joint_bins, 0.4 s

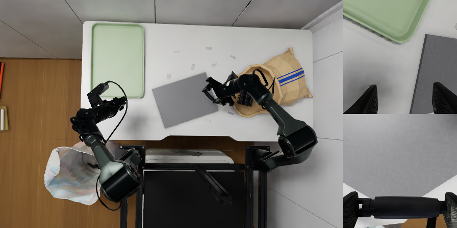R joints 28 110 -74 31 57 49, 287 -42 134, -11 44 -89, -62 -73 -29, 71. L joints 41 77 -42 -34 63 23, 232 355 173, 32 -36 -88, 47 -74 48, 44. Camera 160 190 1116, 4 -6 -100, 2 -100 6

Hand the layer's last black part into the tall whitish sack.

136 137 121 161 126 137 76 91 116 138 104 121 129 113
